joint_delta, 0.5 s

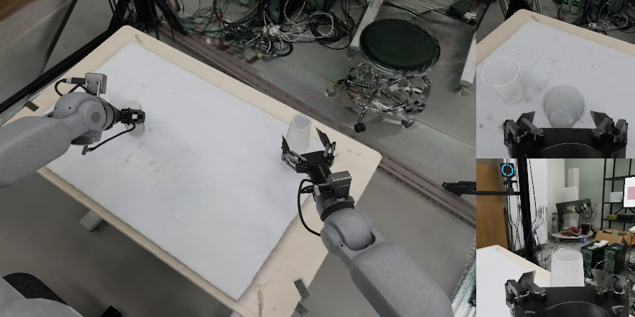R joints 1 77 -63 68 68 8 13, 666 228 172, 67 72 -18, 74 -68 0, 87. L joints 42 -3 11 -85 -111 25 -25, 496 661 113, 55 28 -79, 47 -88 1, 87. Camera 92 27 1004, 44 29 -85, 56 -83 0

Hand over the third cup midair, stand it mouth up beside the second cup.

R495542520431492499477460 L526582528404438415543501
